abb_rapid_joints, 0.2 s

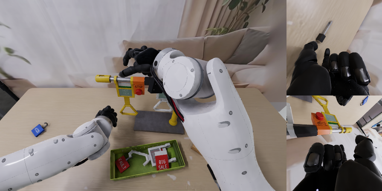R joints -61 -85 67 -106 -57 21 47, 534 51 361, 8 86 -50, -100 9 0, 43, tips -22 -122 204, -1 -180 209, -4 -123 119, -5 -129 104, 21 -117 96. L joints 49 -52 -14 -92 84 16 -47, 507 180 56, 3 26 -96, 100 -10 0, 34, tips -20 135 204, 1 173 195, -4 127 108, 4 136 94, 15 128 80. Camera 162 -9 622, 70 1 -72, 0 -100 -1
T_ROB_R: MoveAbsJ [-60.9,-84.7,66.9,-106.4,-56.5,20.5,46.8], vmax, fine, tool0;
T_ROB_R: g_MoveTo 43.5;
T_ROB_R: Set_thumb [-22.4,-121.9,203.7];
T_ROB_R: Set_index [-1.3,-179.8,208.9];
T_ROB_R: Set_middle [-3.7,-123.1,119.4];
T_ROB_R: Set_ring [-4.7,-128.8,103.8];
T_ROB_R: Set_little [20.5,-117.4,96.4];
T_ROB_L: MoveAbsJ [49.0,-52.3,-14.2,-91.8,84.3,16.2,-47.4], vmax, fine, tool0;
T_ROB_L: g_MoveTo 34.4;
T_ROB_L: Set_thumb [-20.3,135.4,204.3];
T_ROB_L: Set_index [1.3,173.0,195.1];
T_ROB_L: Set_middle [-4.0,127.4,107.6];
T_ROB_L: Set_ring [4.3,136.1,94.0];
T_ROB_L: Set_little [14.8,127.9,80.1];

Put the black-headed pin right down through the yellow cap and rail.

T_ROB_R: g_MoveTo 46.4;
T_ROB_R: Set_thumb [-21.9,-122.1,203.6];
T_ROB_R: Set_index [-1.0,-179.4,208.7];
T_ROB_R: Set_little [20.6,-117.4,96.4];
T_ROB_L: MoveAbsJ [49.0,-52.1,-14.3,-91.7,84.3,16.3,-47.2], vmax, fine, tool0;
T_ROB_L: g_MoveTo 33.5;
